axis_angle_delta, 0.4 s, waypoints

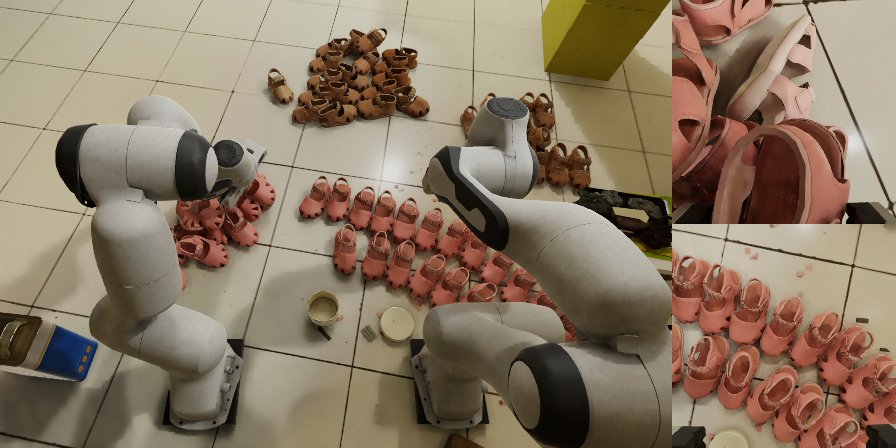R 323 -312 322, -1 -1 -100, 3 -100 1, 78. L 511 247 108, 37 5 -93, 81 -50 30, 63. Camera -182 -6 1109, 48 -1 -88, 0 -100 1

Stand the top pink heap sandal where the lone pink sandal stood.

left position: -0.2 0.0 0.0; rotation: 0.14 -0.25 -0.96 0.2; gripper: 5.3
